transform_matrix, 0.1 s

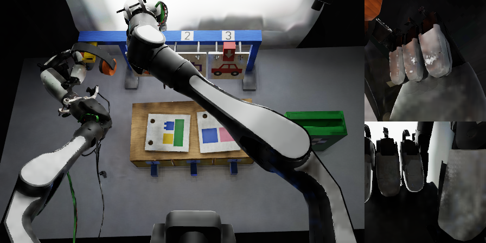R 596 142 246, 4 60 -80, -100 8 1, 25, tips 40 99 68, 43 48 74, 26 76 4, 40 74 -8, 53 73 -26. L 636 359 160, 82 -27 50, 27 96 8, 6, tips 37 -89 67, 36 -56 69, 20 -73 12, 33 -72 -2, 47 -71 -16. Camera 145 -4 862, 35 6 -93, -1 -100 -7
right matrix: -0.074 -0.997 0.039 0.596 -0.799 0.083 0.595 0.142 -0.596 0.013 -0.803 0.246; gripper: 0.025; thumb: 0.040 0.099 0.068; index: 0.043 0.048 0.074; middle: 0.026 0.076 0.004; ring: 0.040 0.074 -0.008; little: 0.053 0.073 -0.026
left matrix: 0.505 0.266 0.821 0.636 -0.069 0.961 -0.269 0.359 -0.860 0.079 0.504 0.160; gripper: 0.006; thumb: 0.037 -0.089 0.067; index: 0.036 -0.056 0.069; middle: 0.020 -0.073 0.012; ring: 0.033 -0.072 -0.002; little: 0.047 -0.071 -0.016

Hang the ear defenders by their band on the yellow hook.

right matrix: -0.073 -0.997 0.038 0.596 -0.799 0.081 0.595 0.142 -0.596 0.013 -0.803 0.246; gripper: 0.022; thumb: 0.040 0.100 0.068
left matrix: 0.502 0.269 0.822 0.637 -0.068 0.960 -0.272 0.359 -0.863 0.081 0.500 0.150; gripper: 0.000
